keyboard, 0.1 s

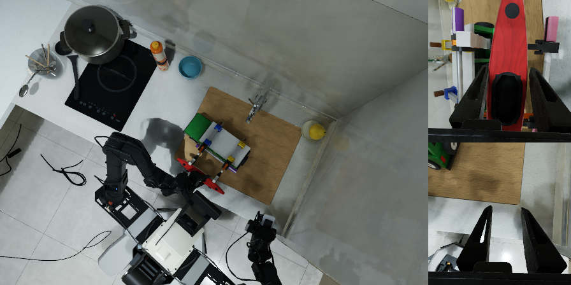R 198 1256 -92, 25 70 67, 93 1 -36, 30. L -29 1303 52, 77 61 21, -41 72 -56, 40. Camera 1458, 1 99 16, 100 -1 0

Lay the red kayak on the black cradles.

L> d2 f2 w2 x40
